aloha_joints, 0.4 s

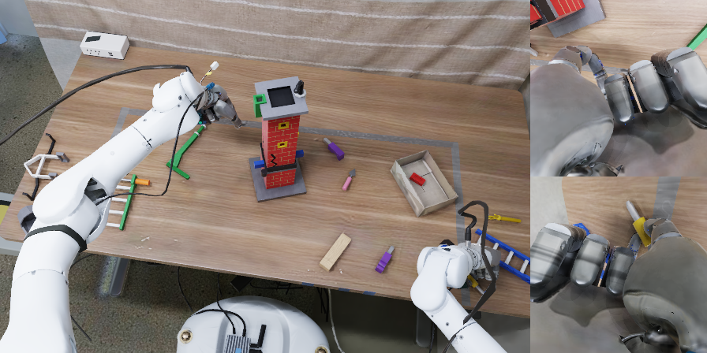R joints -56 -69 -33 -109 -65 -58 65, 390 -547 11, -42 -40 -81, -68 73 -1, 11, tips -44 -152 230, -44 -171 231, -20 -143 135, 1 -143 131, 21 -149 124. L joints -12 27 67 -69 -8 54 -37, 693 83 156, -32 -47 -82, 71 45 -54, 0, tips -57 161 212, -58 167 214, -32 149 122, -11 151 120, 9 156 112. Camera 32 -62 1116, 47 6 -88, 12 -99 0
[-0.214, 0.471, 1.171, -1.207, -0.135, 0.937, -0.653, 0.00, -0.057, 0.161, 0.212, -0.058, 0.167, 0.214, -0.032, 0.149, 0.122, -0.011, 0.151, 0.120, 0.009, 0.156, 0.112, -0.973, -1.205, -0.569, -1.907, -1.127, -1.007, 1.132, 0.12, -0.044, -0.152, 0.230, -0.044, -0.171, 0.231, -0.020, -0.143, 0.135, 0.001, -0.143, 0.131, 0.021, -0.149, 0.124]

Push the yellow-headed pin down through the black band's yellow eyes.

[-0.214, 0.471, 1.171, -1.207, -0.135, 0.937, -0.653, 0.00, -0.057, 0.161, 0.213, -0.058, 0.167, 0.214, -0.032, 0.149, 0.122, -0.011, 0.151, 0.120, 0.009, 0.156, 0.112, -1.271, -1.454, -0.173, -2.094, -0.677, -0.998, 0.944, 0.00, -0.044, -0.152, 0.230, -0.044, -0.171, 0.231, -0.020, -0.142, 0.135, 0.001, -0.143, 0.131, 0.021, -0.149, 0.124]
